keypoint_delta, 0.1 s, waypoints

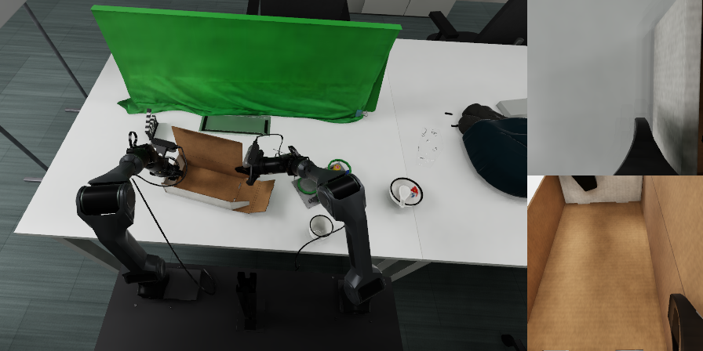R -70 870 564, -83 51 22, 26 2 96, 3. L -318 883 545, 7 95 29, 96 1 -27, 44. Camera 934, 2 85 52, 100 -2 0

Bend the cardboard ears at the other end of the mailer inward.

R506500504503500508502500499 L500520497497500499506501499
